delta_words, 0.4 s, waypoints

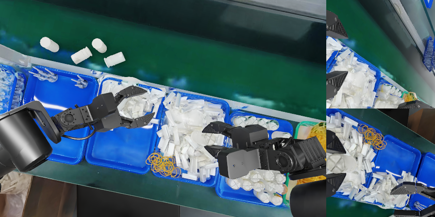R 137 637 -63, -43 90 -1, -14 -6 99, 38. L -40 691 39, 72 65 25, 34 -1 -94, 64. Camera 920, 1 100 3, 100 -1 0

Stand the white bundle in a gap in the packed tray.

R right 61 down 7 near 65 tipaway 1 ccw 5 tipright 10 close 12 L left 97 down 30 away 116 tipnear 2 ccw 15 tipleft 3 open 1
